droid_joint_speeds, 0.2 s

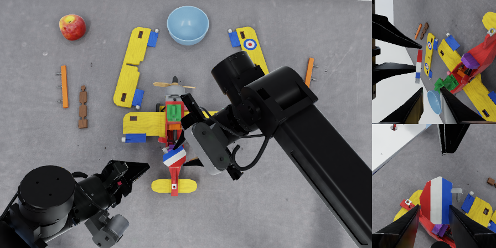R joints 32 108 103 -75 -43 -94, 276 -2 215, -25 66 -71, 81 55 22, 33. L joints -38 57 48 -23 13 105, 242 72 233, 51 -69 -51, -23 47 -85, 19. Camera 145 -8 766, 32 0 -95, 1 -100 0

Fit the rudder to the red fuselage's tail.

[-0.01, -0.02, -0.13, 0.20, -0.11, 0.11, 0.77, -0.22, 0.12, 0.04, 0.10, -0.25, 0.21, 0.80]
